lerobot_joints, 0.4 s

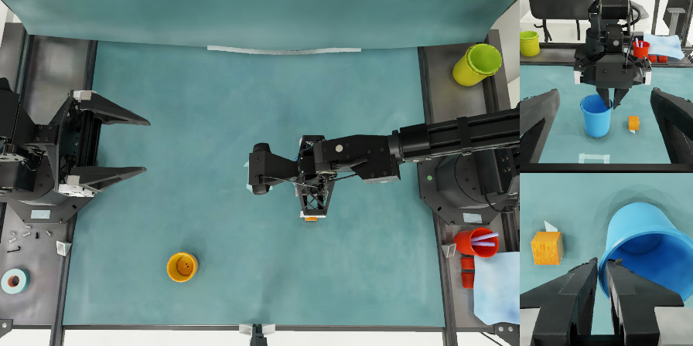R joints 3 9 21 0 61 3, -20 -104 94, -1 -1 -100, 100 -1 -1, 5. L joints -1 -57 67 -1 -9 0, -3 180 309, -1 -100 -4, -100 1 2, 66. Camera -146 3 788, 21 -1 -98, 1 -100 1
{"right_j1.pos": 3.1, "right_j2.pos": 8.9, "right_j3.pos": 20.8, "right_j4.pos": 0.4, "right_j5.pos": 60.9, "right_j6.pos": 3.2, "right_grip.pos": 7, "left_j1.pos": -0.5, "left_j2.pos": -56.5, "left_j3.pos": 67.3, "left_j4.pos": -1.2, "left_j5.pos": -9.0, "left_j6.pos": -0.1, "left_grip.pos": 99}

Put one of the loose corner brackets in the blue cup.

{"right_j1.pos": 3.3, "right_j2.pos": 8.6, "right_j3.pos": 20.6, "right_j4.pos": 0.4, "right_j5.pos": 61.3, "right_j6.pos": 3.3, "right_grip.pos": 34, "left_j1.pos": -0.5, "left_j2.pos": -56.5, "left_j3.pos": 67.3, "left_j4.pos": -1.2, "left_j5.pos": -9.0, "left_j6.pos": -0.1, "left_grip.pos": 99}
